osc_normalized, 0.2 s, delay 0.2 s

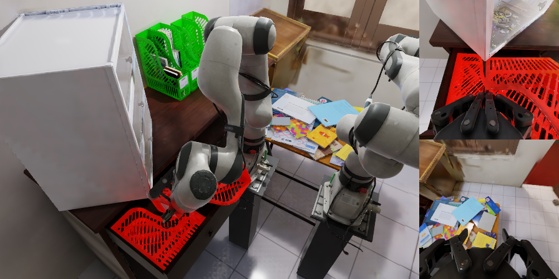R 349 -270 384, 46 3 -89, 1 -100 -3, 89. L -479 319 199, 12 49 -86, 99 -13 7, 4. Camera -854 -80 1047, 61 37 -70, 48 -87 -4

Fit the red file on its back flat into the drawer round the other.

[0.000, 0.000, 0.000, 0.000, 0.000, 0.000, -1.00, 0.016, 0.120, -0.050, 0.029, 0.004, 0.002, 1.00]
